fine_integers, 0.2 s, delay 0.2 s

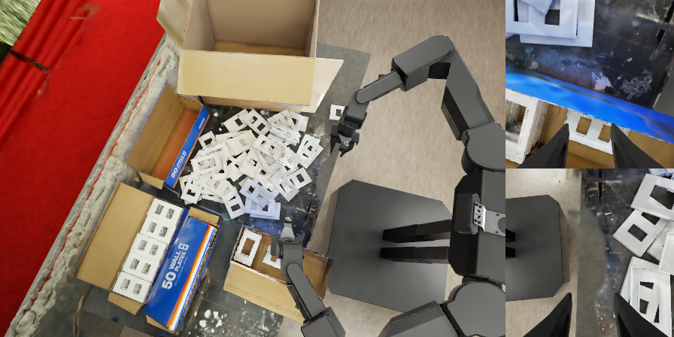R 345 -225 134, 5 57 -82, 100 -10 -1, 36. L 470 142 122, 12 -21 -97, -98 -20 -8, 38. Camera 554 203 1263, 7 -25 -97, -97 -25 -1
34484,-22526,13442,-19747,-17853,-6100,3636,47009,14203,12156,23455,-19279,3475,3801

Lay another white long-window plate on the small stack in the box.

34497,-22520,13431,-19747,-17850,-6100,3545,46824,8265,12329,25371,-17482,4218,3916
